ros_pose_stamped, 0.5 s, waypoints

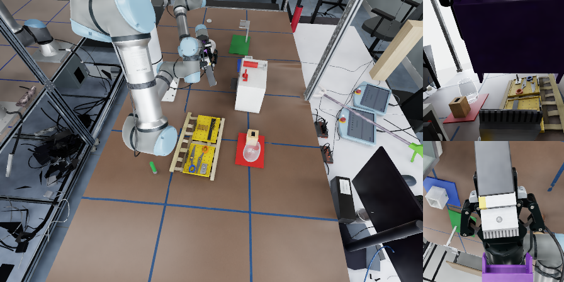R 290 -2 312, 8 84 -53, -97 -6 -25, 50. L 334 -35 192, 24 -93 -26, -95 -16 -28, 43. Camera 422 -1125 1014, -3 57 -82, 100 8 1
right_pose: {position: {x: 0.2897, y: -0.0024, z: 0.3119}, orientation: {x: -0.678, y: 0.554, z: 0.269, w: 0.402}}
right_gripper: {position: 0.0497}
left_pose: {position: {x: 0.3342, y: -0.0354, z: 0.1923}, orientation: {x: 0.550, y: -0.574, z: 0.528, w: 0.297}}
left_gripper: {position: 0.0432}

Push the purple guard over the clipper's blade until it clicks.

right_pose: {position: {x: 0.2924, y: 0.0062, z: 0.2999}, orientation: {x: -0.700, y: 0.488, z: 0.301, w: 0.426}}
right_gripper: {position: 0.0098}
left_pose: {position: {x: 0.3344, y: -0.0353, z: 0.1925}, orientation: {x: 0.550, y: -0.574, z: 0.528, w: 0.297}}
left_gripper: {position: 0.0028}
